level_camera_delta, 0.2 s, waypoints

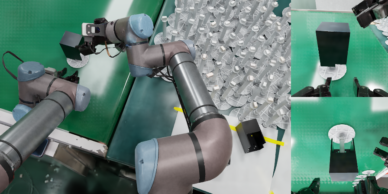R -243 906 611, -78 58 25, -31 -1 -95, 87. L -298 1004 516, 24 59 77, 96 0 -29, 44. Camera 1099, 0 93 38, 100 0 0

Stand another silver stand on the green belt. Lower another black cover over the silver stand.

R598497470486518491501 L500500500500500500499
